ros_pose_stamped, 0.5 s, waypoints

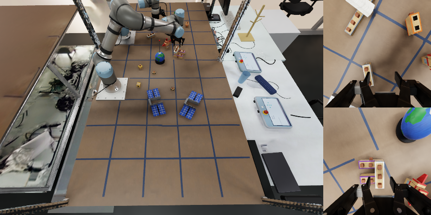R 586 81 98, 1 1 -100, -91 41 -1, 55. L 374 353 106, 0 0 -100, 50 -87 0, 67. Camera 434 -1131 991, -1 49 -87, 100 -1 -1
right_pose: {position: {x: 0.5859, y: 0.0809, z: 0.0980}, orientation: {x: -0.543, y: 0.840, z: 0.000, w: 0.007}}
right_gripper: {position: 0.0553}
left_pose: {position: {x: 0.3737, y: 0.3533, z: 0.1061}, orientation: {x: -0.966, y: -0.257, z: -0.001, w: 0.002}}
left_gripper: {position: 0.0668}

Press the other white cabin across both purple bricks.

right_gripper: {position: 0.0551}
left_pose: {position: {x: 0.3118, y: 0.3785, z: 0.0659}, orientation: {x: -0.945, y: -0.326, z: -0.001, w: 0.002}}
left_gripper: {position: 0.0674}
